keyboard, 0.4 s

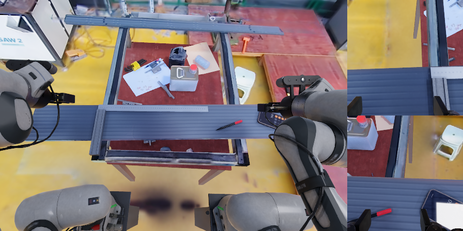R 384 611 351, -7 86 50, 100 3 7, 65. L -382 610 357, 0 91 42, 100 1 0, 89. Camera 1014, 4 89 45, 100 -5 0

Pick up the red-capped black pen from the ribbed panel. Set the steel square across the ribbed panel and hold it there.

R> a7 f11 w1 q8 x33 L> a38 f1 s5 k5
